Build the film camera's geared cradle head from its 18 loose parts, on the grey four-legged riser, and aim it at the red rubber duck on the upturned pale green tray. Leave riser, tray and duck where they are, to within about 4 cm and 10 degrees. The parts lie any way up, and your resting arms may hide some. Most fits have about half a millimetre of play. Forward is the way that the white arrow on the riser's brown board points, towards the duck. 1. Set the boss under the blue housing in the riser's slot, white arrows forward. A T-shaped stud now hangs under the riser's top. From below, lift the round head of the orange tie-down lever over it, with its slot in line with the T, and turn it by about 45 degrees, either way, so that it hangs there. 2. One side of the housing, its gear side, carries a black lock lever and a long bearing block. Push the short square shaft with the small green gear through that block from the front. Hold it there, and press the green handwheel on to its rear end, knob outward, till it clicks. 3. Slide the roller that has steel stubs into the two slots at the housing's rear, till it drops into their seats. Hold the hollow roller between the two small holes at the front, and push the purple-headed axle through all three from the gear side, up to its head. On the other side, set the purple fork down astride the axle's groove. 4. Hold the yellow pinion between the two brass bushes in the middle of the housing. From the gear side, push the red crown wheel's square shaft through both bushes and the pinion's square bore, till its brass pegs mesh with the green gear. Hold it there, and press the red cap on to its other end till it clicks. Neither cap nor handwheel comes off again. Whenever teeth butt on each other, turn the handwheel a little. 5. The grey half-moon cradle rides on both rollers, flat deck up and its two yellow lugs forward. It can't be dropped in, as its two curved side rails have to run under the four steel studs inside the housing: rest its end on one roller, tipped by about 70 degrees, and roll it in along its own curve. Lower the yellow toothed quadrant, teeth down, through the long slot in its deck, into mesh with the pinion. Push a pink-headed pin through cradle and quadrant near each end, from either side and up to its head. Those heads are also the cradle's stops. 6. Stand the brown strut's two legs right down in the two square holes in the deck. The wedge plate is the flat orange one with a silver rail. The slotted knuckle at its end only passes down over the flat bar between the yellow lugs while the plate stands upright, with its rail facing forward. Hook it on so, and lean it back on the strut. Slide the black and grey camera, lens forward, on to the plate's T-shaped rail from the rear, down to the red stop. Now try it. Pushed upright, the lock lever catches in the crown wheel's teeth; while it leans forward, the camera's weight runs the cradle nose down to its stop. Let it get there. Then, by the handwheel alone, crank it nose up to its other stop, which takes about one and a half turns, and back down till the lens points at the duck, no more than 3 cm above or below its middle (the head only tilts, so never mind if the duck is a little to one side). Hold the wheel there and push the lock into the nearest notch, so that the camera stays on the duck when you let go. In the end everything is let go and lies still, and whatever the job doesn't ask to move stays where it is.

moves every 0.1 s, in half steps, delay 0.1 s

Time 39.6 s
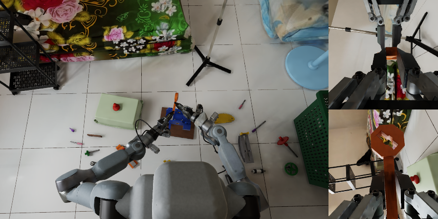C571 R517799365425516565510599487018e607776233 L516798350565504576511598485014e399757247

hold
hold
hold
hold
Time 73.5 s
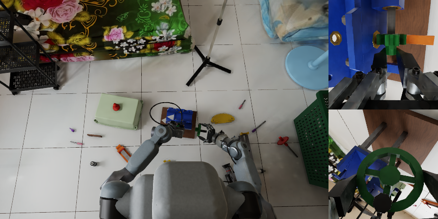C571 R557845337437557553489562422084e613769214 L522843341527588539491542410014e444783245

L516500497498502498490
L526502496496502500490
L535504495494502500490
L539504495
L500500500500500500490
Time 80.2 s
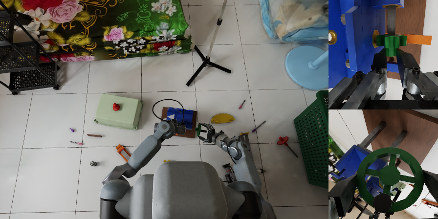C571 R557845337437557553489562422084e613769214 L522844341523592533491535407014e446782252

L502510494
L504512494
L504512494
L504514496
L506516496
L508514499
L508514501
L510512501
L510510501
L510510499
L512512497
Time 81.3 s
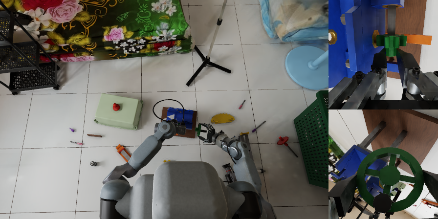C571 R557845337437557553489562422084e613769214 L522844341522592533491536407014e446782252

L512512497
L512512497
L510512497
L510512497
L512512497
L510512497
L510512497
L510512497
L510512497
L512512497
L510512497
L510512497
L510512497
L506512498
L500512498
L496512498500502502490
L494512500
L498510500
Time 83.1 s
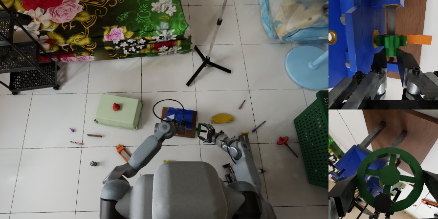C571 R557845337437557553489562422084e613769214 L522844341522592533490536407014e446782252

L500510502
L500508500
L502506498
L502508496
L502510494
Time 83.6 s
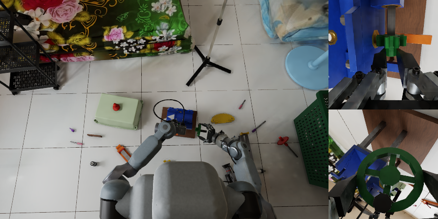C571 R557845337437557553489562422084e613769214 L522844341521592533490536407014e446782252

L502512494
L504514494
L504514494e513504491
L506516496e515504491
L508516499
L508514501
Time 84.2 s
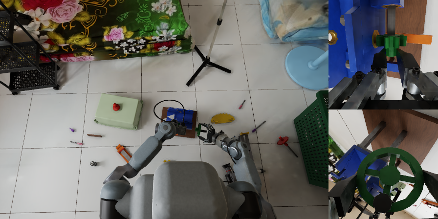C571 R557845337437557553489562422084e613769214 L522844341521592534490536407014e447783251

L510512501
L510510501
L510510499
L510512497
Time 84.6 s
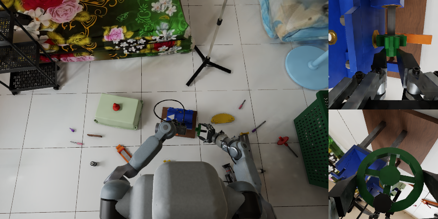C571 R557845337437557553489562422084e613769214 L522844341521592533490536407014e447783251

L510512497
L510512497
L510512497
L510512497
L510512497
L510512497
L510512497
L510512497
L510512497
L510512497
L510512497
L510512497
L510512497
L504512496
L498512498
L496512498
L494512500500500502490
L498510502
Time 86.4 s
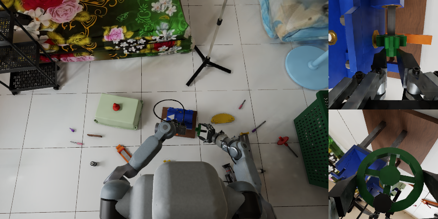C571 R557845337437557553489562422084e613769214 L523844341521592533490536407014e447783251

L500510504
L500508500
L502506498
L502508496
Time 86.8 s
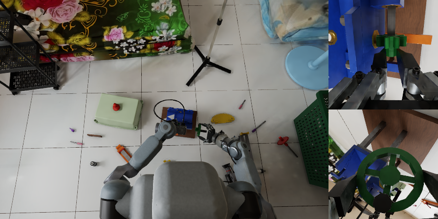C571 R557845337437557553489562422084e613769214 L523844341521592533490536407014e447783251

L503508492
L503512492
L505514492
L504516494
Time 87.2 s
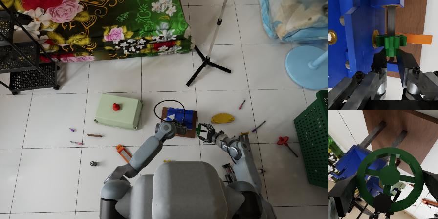C571 R557845337437557553489562422084e613769214 L523844341520592534490536407014e447783251

L506518496
L508516499
L508516503
L510512503
L510510503
L510512499
L510512497
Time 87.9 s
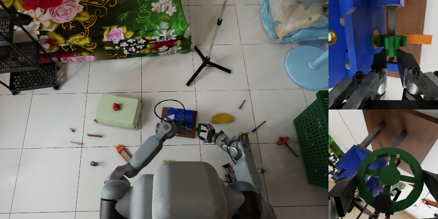C571 R557845337437557553489562422084e613769214 L523844341520592533490536407014e448783252

L510512497
L510512497
L510512497
L510512497
L510512497
L510512497
L510512497
L510512497
L510512497
L510512497
L510512497
L510512497
L510512497
L502508496500498504490
L492504495497496510490
L490504497504498506490
L488504497510500501490
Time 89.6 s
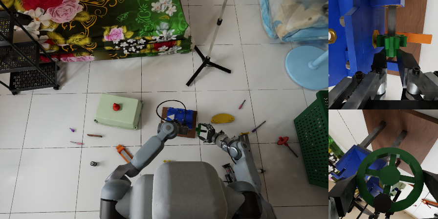C571 R557845337437557553489562422084e613769214 L522844341516593534490536407014e448783251

L490504497522500500490
L492504497530500498490e494506421
L496504498532500497490e499504412
L498504496530500496490
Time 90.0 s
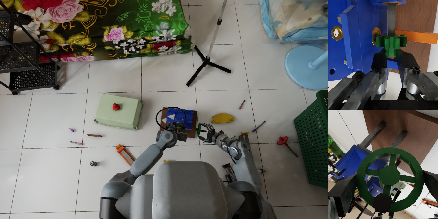C571 R557845337437557553489562422084e613769214 L522844342518585550491552415014e446784242

L502504494516500499490
L506504494
L511504493e521504488
L515506493e523504486
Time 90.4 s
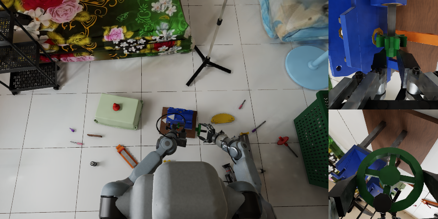C571 R557845337437557553489562422084e613769214 L522844342518579559491561421014e447784234

L517506493
L519506491
L521506492
L521506492
